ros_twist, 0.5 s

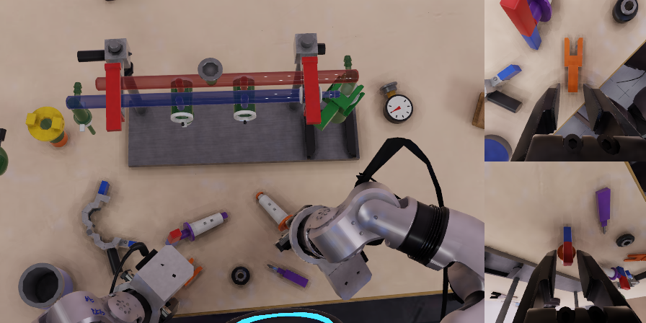R 239 -57 43, 23 17 -96, -60 80 0, 27. L 167 130 14, 26 -28 -93, -74 -68 0, 30. Camera 82 29 927, 28 -2 -96, -6 -100 0

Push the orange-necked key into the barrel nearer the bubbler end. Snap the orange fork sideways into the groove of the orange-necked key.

right_twist: {linear: {x: 0.000, y: 0.000, z: 0.000}, angular: {x: 0.00, y: 0.00, z: 0.00}}
right_gripper: {position: 0.000}
left_twist: {linear: {x: 0.002, y: 0.002, z: -0.001}, angular: {x: 0.00, y: 0.02, z: 0.01}}
left_gripper: {position: 0.000}
